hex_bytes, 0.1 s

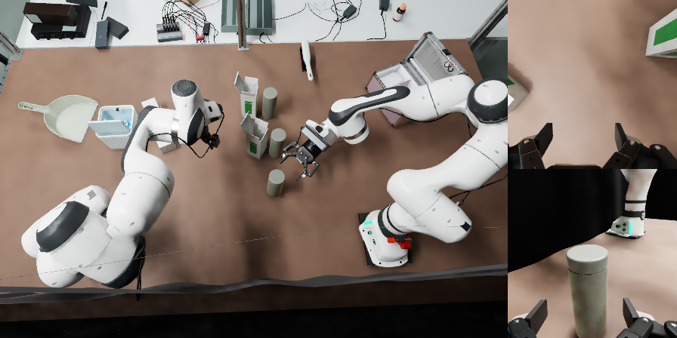R 139 1101 439, -72 31 -62, -65 0 76, 90. L -190 1043 531, -1 100 1, 93 1 -38, 78. Camera 1226, 1 93 38, 100 -1 0

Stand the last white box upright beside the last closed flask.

80080080080080080000185E6B583E7F580D6D4231
